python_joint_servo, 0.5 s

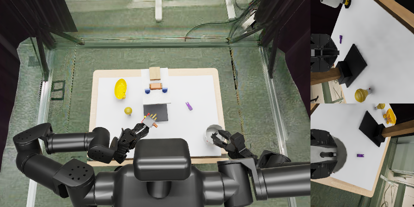R joints 1 -108 79 -134 -53 -29 -22, 246 -313 158, 62 35 -70, 49 -87 0, 32. L joints -56 63 -93 -147 -94 -27 -57, 288 54 178, 53 -46 -71, 65 76 0, 12. Camera 3 16 1334, 34 -1 -94, -2 -100 1
right.servo_j([0.012, -1.891, 1.374, -2.335, -0.920, -0.509, -0.378])
right.gripper.move(0.032)
left.servo_j([-0.983, 1.099, -1.623, -2.571, -1.635, -0.466, -0.987])
left.gripper.move(0.012)

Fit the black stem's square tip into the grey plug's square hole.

right.servo_j([0.011, -1.888, 1.372, -2.334, -0.922, -0.509, -0.379])
right.gripper.move(0.000)
left.gripper.move(0.000)
